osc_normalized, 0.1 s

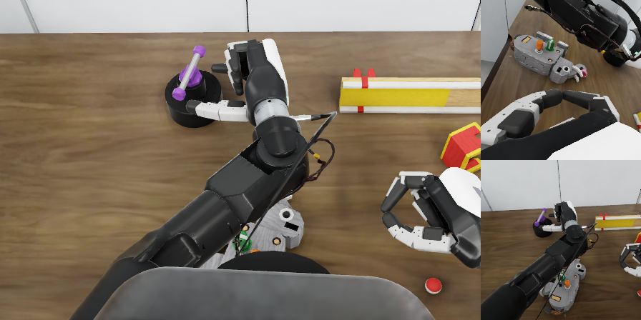R 365 -145 118, 16 88 -46, 96 -4 27, 0, tips -5 136 174, -4 152 173, -14 122 115, -33 124 111, -52 127 109. L 609 91 88, 29 90 -33, 92 -36 -16, 77, tips 9 91 185, 8 187 179, 17 123 114, 36 124 110, 55 127 108. Camera -5 -6 864, 52 5 -85, 0 -100 -6

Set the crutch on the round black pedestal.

[0.000, 0.000, 0.000, 0.000, 0.000, 0.000, 1.00, 0.000, 0.000, 0.000, 0.000, 0.000, 0.000, 0.000, 0.000, 0.000, 0.000, 0.000, 0.000, 0.000, 0.000, 0.000, -0.001, 0.023, 0.046, -0.097, -0.017, -0.040, 0.38, 0.000, 0.035, -0.007, 0.000, -0.028, -0.004, 0.000, 0.000, 0.000, 0.000, 0.000, 0.000, 0.000, 0.000, 0.000]
